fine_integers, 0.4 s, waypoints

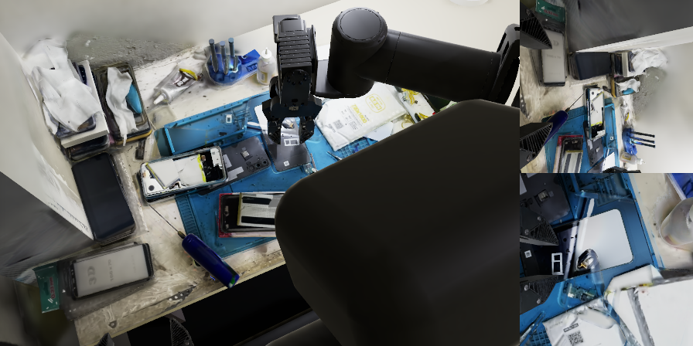R 408 -110 34, -7 1 -100, -34 -94 2, 37. L 163 236 170, 85 -14 -50, -17 -99 0, 85. Camera 64 102 862, 33 -14 -93, -39 -92 0
40751,-11036,3373,30866,-5428,-1155,3696,16280,23620,17041,26405,-2241,15282,8504

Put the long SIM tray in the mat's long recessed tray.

40629,-10977,1319,30869,-5004,-1172,3558,16281,23610,17041,26396,-2254,15282,8510
